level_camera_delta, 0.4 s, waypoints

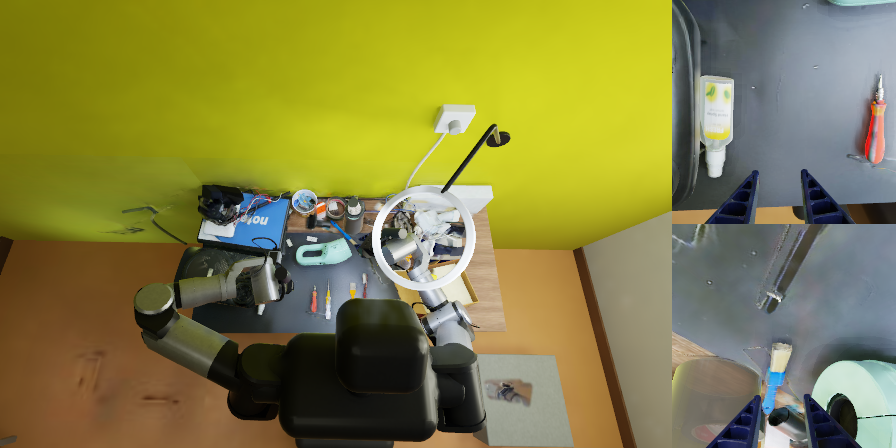R 108 1253 402, -37 88 30, -60 2 -80, 29. L -186 1157 202, 0 99 14, 100 0 -2, 29. Camera 1308, 1 93 36, 100 -1 0

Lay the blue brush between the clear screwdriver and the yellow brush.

R499501503500512504501 L500500500500500500501
